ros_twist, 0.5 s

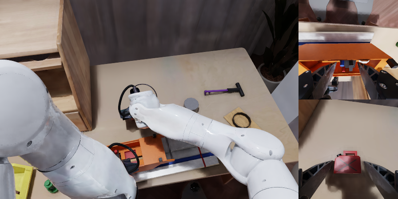R 542 -29 29, 49 10 -87, 19 -98 0, 85. L 324 74 94, 51 7 -86, -9 100 3, 56. Camera 88 -12 817, 54 -8 -84, -14 -99 0

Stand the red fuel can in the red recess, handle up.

right_twist: {linear: {x: 0.007, y: 0.001, z: -0.009}, angular: {x: -0.01, y: -0.01, z: 0.01}}
right_gripper: {position: 0.044}
left_twist: {linear: {x: -0.014, y: -0.003, z: 0.039}, angular: {x: 0.00, y: 0.00, z: 0.00}}
left_gripper: {position: 0.057}
